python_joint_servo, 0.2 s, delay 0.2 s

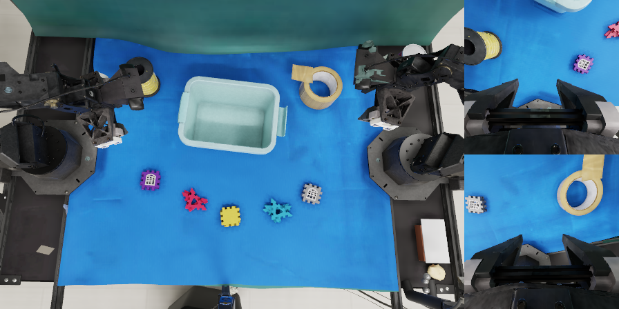R joints -34 -36 44 5 71 -25, 104 -294 190, 5 21 -98, 98 -18 1, 60. L joints 14 -34 47 3 64 -3, 64 263 170, 10 -20 -97, -96 -28 -4, 60. Camera -158 20 819, 21 -2 -98, 1 -100 2
right.servo_j([-0.593, -0.635, 0.767, 0.087, 1.243, -0.434])
right.gripper.move(0.060)
left.servo_j([0.246, -0.592, 0.815, 0.060, 1.125, -0.053])
left.gripper.move(0.060)

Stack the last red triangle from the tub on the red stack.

right.gripper.move(0.061)
left.servo_j([0.618, -0.638, 0.787, -0.094, 1.235, 0.476])
left.gripper.move(0.061)
